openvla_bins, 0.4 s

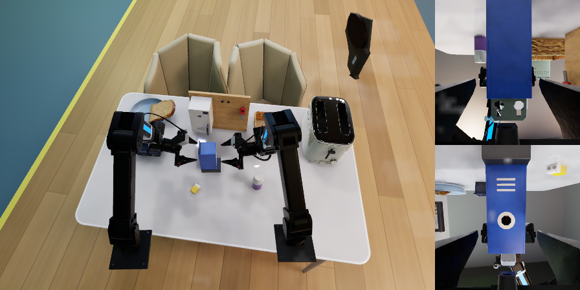R 28 36 1128, -96 15 25, -1 84 -54, 83. L -99 28 1114, 92 21 34, -1 -85 53, 83. Camera 1101, -3 -53 -84

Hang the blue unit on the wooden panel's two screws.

128 128 128 128 128 128 255 128 128 128 128 128 128 254
